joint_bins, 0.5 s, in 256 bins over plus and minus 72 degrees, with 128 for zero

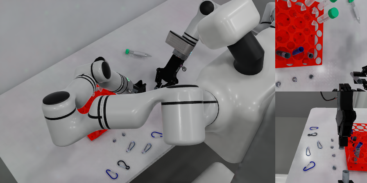R joints 23 105 -104 -77 77 74 -76, 290 -37 101, 0 69 -73, 100 0 0, 12. L joints -52 -74 -29 -92 79 -39 -44, 294 47 134, 0 -55 -84, -1 -84 55, 3. Camera -217 565 1118, 43 -42 -80, -70 -72 0

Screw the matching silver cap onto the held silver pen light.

128 128 128 128 128 128 128 0 122 122 128 128 131 130 119 0
